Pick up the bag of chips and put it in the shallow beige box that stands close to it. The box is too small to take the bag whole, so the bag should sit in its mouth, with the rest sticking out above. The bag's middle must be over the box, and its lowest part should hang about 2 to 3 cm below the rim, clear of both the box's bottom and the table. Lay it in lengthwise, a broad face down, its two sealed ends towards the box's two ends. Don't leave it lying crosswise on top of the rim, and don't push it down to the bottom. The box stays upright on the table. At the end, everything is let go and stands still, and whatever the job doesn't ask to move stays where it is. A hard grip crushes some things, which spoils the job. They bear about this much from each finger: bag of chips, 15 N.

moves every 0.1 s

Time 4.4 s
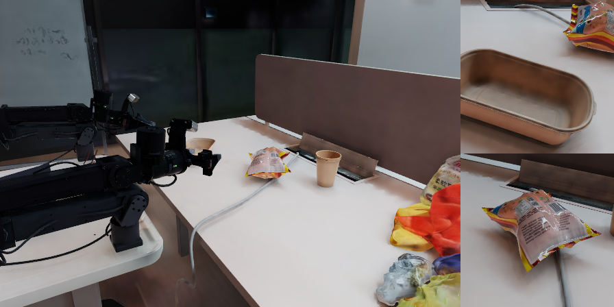C521 R483581459562511578578492439091 L427588552598521501505480402092

R507499507496498502500
R515497515492496504500
R522489523491494503500
R525484527491492502500
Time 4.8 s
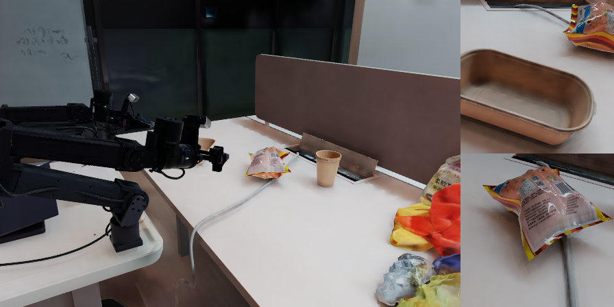C521 R489583464557527578582492443091 L427588552598521501505480402092

R520487522492493501500
R520491522491493502500
R523494524489492505500
R519496520491493504500
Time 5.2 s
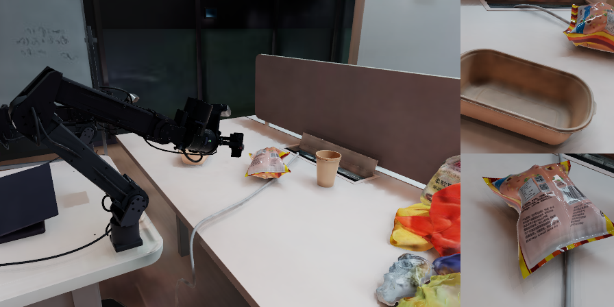C521 R498581473548540578587490451091 L427588552598521501505480402092

R518499521490493505500
R521500524488493506500
R518499520490493505500
R518502520489493505500
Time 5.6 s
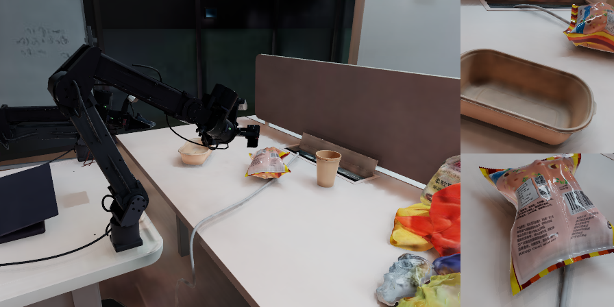C521 R506581480540554574591490459091 L427588552598521501505480402092

R520503523488492507500
R517502520490493506500
R516504519489493506500
R519505523488492507500
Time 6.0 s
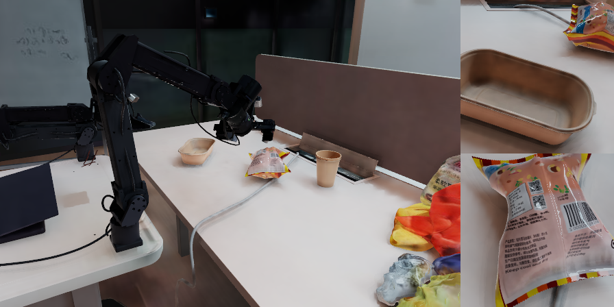C521 R514582487531565569594492466091 L427588552598521501505480402092

R516504519489493506500
R514506517489494506500
R515506518489494506500
R515507517489494506500
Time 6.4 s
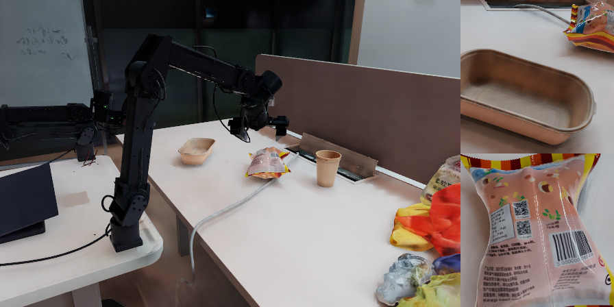C521 R522584496520576561597495474091 L427588552598521501505480402092

R506505508493496504500
R503505507494496504500
R504503509495496503500
R505505509495497503500
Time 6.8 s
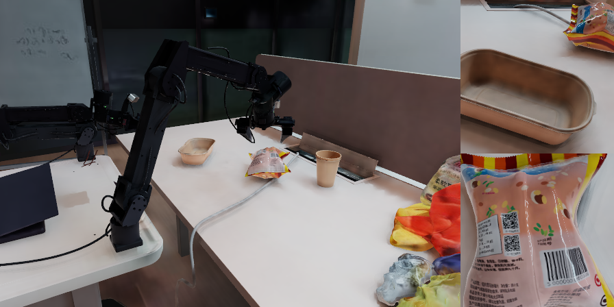C521 R526586500514582555598498479091 L427588552598521501505480402092

R503504506495497503500
R503502505496498502500
R502502504497498502500
R501501505497498502500
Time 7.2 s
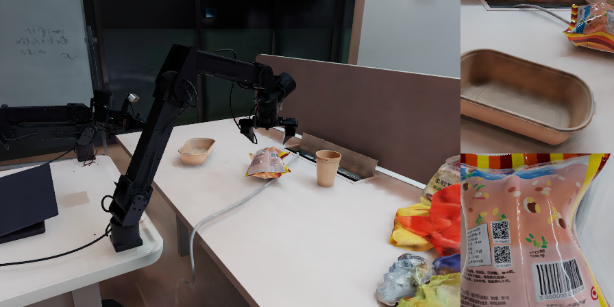C521 R528588503510585551598500482091 L427588552598521501505480402092

R501501505497497502500
R501501504497497502500
R499500502498498502500
R498499500
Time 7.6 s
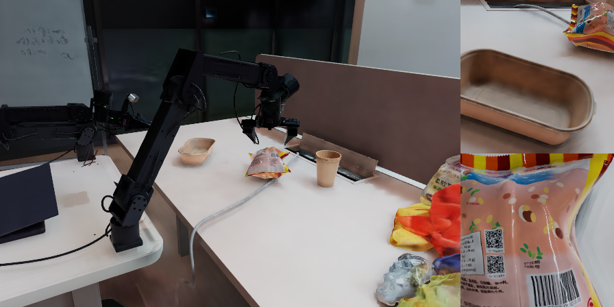C521 R529589504507587549599501484091 L427589552598521501505480402092

R497498500
R498498500
R498498500
R498498500
R498498500
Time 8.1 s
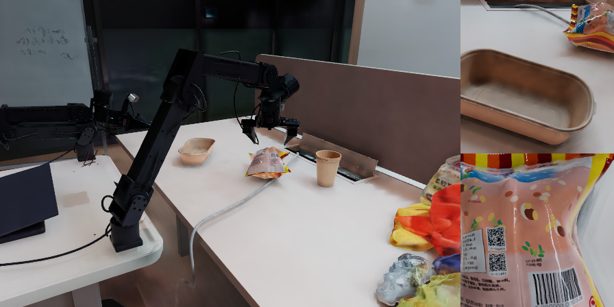C521 R529589504507587548599501484091 L427589552598521501505480402092

R498498501
R499498501
R499498500
hold
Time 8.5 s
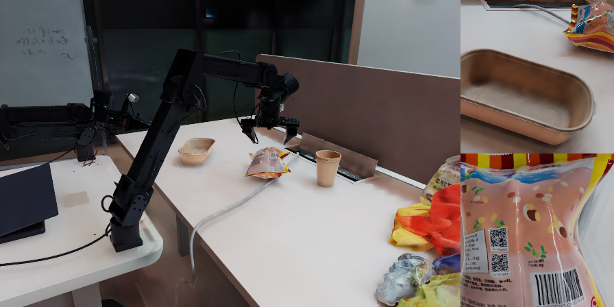C521 R529589504507587548599501484091 L427589552598521501505480402092

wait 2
R501512508
R502525515
R502525514
R503528513
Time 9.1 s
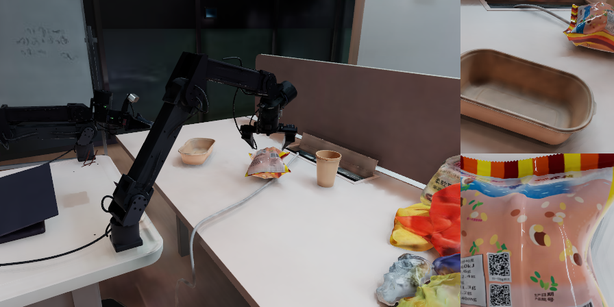C521 R528596508505587549599502486091 L427589552598521501505480402092

R505525514
R506527514
R503524512
R504519509
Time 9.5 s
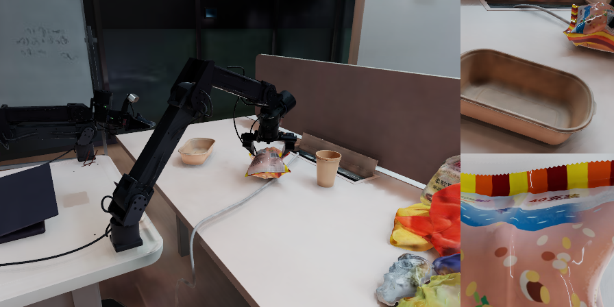C521 R529603512505587549599502486091 L427589552598521501505480402092

R504512505
R504511504
R503511504
R503512505
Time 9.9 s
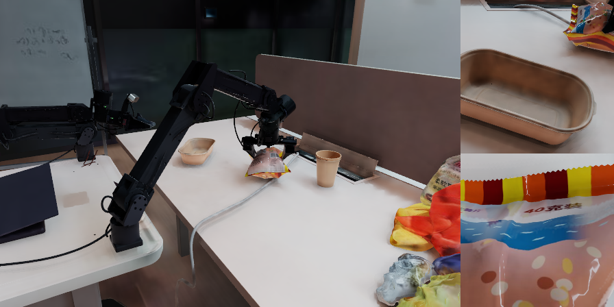C521 R530607514506587549599502486091 L427589552598521501505480402092

R503510504
R503510504
R503510504
R503508504
